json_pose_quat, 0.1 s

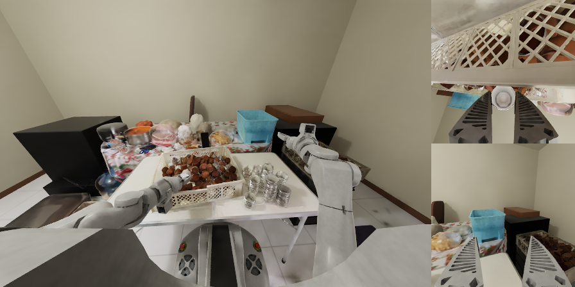R 390 -410 326, 95 -29 -14, -29 -96 0, 119. L 271 199 128, 87 -21 -44, 19 98 -10, 55. Base. Camera -244 24 601, 89 0 -46, 0 -100 -1
{"right": {"position": [0.390, -0.410, 0.326], "rotation": [0.097, 0.747, -0.111, 0.649], "gripper": 0.119}, "left": {"position": [0.271, 0.199, 0.128], "rotation": [0.522, 0.055, 0.846, -0.092], "gripper": 0.055}, "base": [0.000, 0.000, 0.000]}

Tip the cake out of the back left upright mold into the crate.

{"right": {"position": [0.390, -0.410, 0.325]}, "left": {"position": [0.267, 0.198, 0.120], "rotation": [0.553, 0.076, 0.825, -0.086], "gripper": 0.054}}
